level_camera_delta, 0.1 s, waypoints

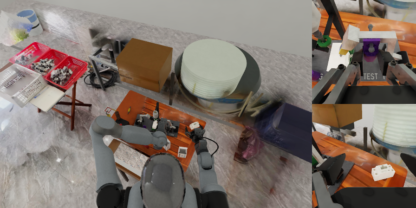R 238 1194 645, -12 26 96, 99 -1 12, 98. L 41 1230 679, 16 65 74, 98 0 -22, 26. Camera 1338, -2 82 57, 100 2 0

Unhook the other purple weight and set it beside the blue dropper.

L515489496502501500474
